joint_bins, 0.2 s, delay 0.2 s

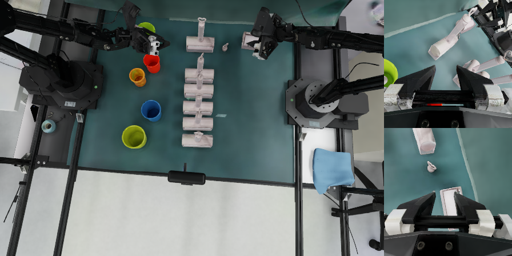R joints -41 -17 57 18 9 -49, 213 -203 98, 38 53 -76, 92 -25 29, 35. L joints 23 -14 61 -8 -18 -27, 152 122 135, 38 -79 -48, -64 -60 48, 40. Camera -315 -9 901, 20 1 -98, 8 -100 1

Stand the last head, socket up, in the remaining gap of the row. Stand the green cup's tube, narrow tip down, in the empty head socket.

104 127 125 134 158 101 140 135 127 124 134 141 108 155
